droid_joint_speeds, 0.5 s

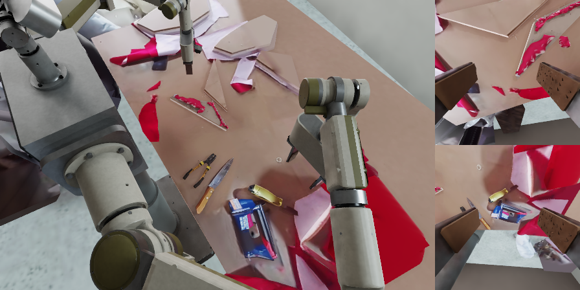R joints 19 37 -108 -74 -101 -124, 423 -368 357, -2 0 -100, 0 -100 0, 84. L joints 5 45 -109 -85 90 -34, 443 316 189, 0 5 -100, -50 -86 -4, 84. Camera 78 -486 983, 27 42 -86, 84 -54 0

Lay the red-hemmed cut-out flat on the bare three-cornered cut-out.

[0.00, 0.00, 0.00, 0.00, 0.00, 0.00, 0.00, 0.54, 0.27, 0.07, 0.48, -0.24, 0.53, 0.00]
